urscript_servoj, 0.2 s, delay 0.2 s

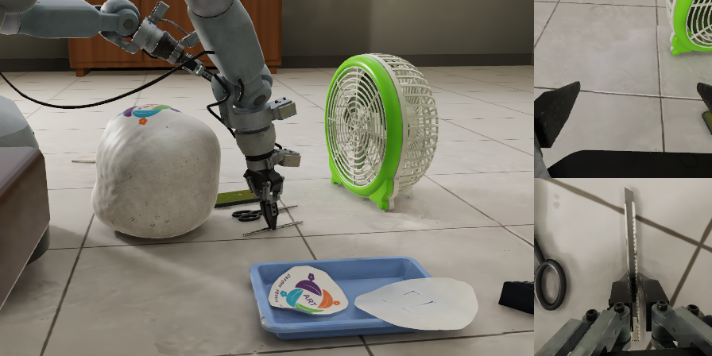R joints -17 66 -63 63 106 -27 38, 465 -115 11, 20 3 -98, 14 -99 0, 9. L joints 70 -71 -44 -92 -4 29 31, 545 332 242, 80 -21 -56, -25 -97 1, 101. Camera -77 -1175 424, 43 86 -26, 89 -45 0
servoj([-0.3009, 1.1583, -1.0961, 1.1045, 1.8461, -0.4798, 0.6694]) # right
rq_move(233) # right
servoj([1.2168, -1.2407, -0.7688, -1.6124, -0.0645, 0.5118, 0.5326]) # left
rq_move(0) # left

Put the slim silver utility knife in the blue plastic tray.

servoj([-0.2795, 1.1039, -1.0818, 1.1855, 1.8715, -0.4993, 0.7098]) # right
rq_move(255) # right
